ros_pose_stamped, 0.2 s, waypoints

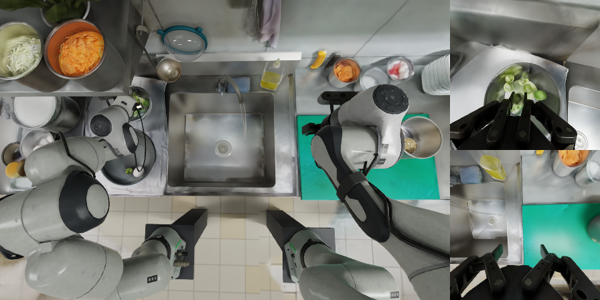R 456 -302 240, 0 1 -100, 0 -100 -1, 88. L 623 478 63, 49 13 -86, 24 -97 -1, 26. Camera 299 0 1018, 12 5 -99, 1 -100 -5
right_pose: {position: {x: 0.4561, y: -0.3021, z: 0.2405}, orientation: {x: -1.000, y: 0.001, z: -0.001, w: 0.003}}
right_gripper: {position: 0.0878}
left_pose: {position: {x: 0.6229, y: 0.4781, z: 0.0628}, orientation: {x: -0.958, y: -0.117, z: -0.258, w: 0.036}}
left_gripper: {position: 0.0255}

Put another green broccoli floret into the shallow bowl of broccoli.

right_gripper: {position: 0.0877}
left_pose: {position: {x: 0.6238, y: 0.4800, z: 0.0705}, orientation: {x: -0.956, y: -0.127, z: -0.264, w: 0.033}}
left_gripper: {position: 0.0080}
